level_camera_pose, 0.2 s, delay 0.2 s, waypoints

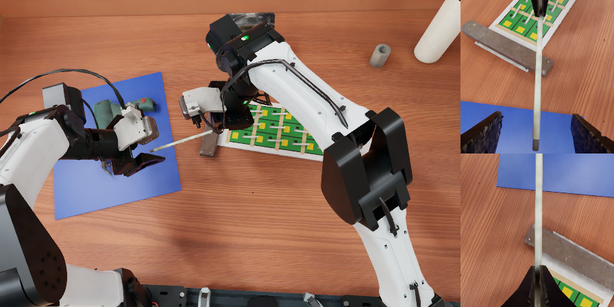R -78 640 317, -44 88 -15, -30 1 95, 5. L -206 637 276, 66 71 25, 30 5 -95, 59. Camera 748, -7 93 37, 100 8 0
R481660329456588485470501595005 L449659319566571525530505405059

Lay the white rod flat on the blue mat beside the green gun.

R481660329456589486470500595000 L449661319567571522531501405060
